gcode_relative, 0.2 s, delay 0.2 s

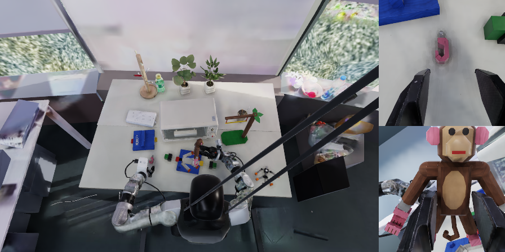R 312 25 131, 10 93 36, 87 9 -48, 32. L 236 289 57, 68 -12 -72, -14 -99 3, 42. Camera -84 47 1137, 47 3 -88, 5 -100 -1

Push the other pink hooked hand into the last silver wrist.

T1 G91 G1 X0.0 Y0.0 Z0.0 A0.0 B0.0 C0.0 S0.0
T2 G91 G1 X-0.4 Y0.0 Z-0.1 A0.2 B0.0 C-0.3 S43.2
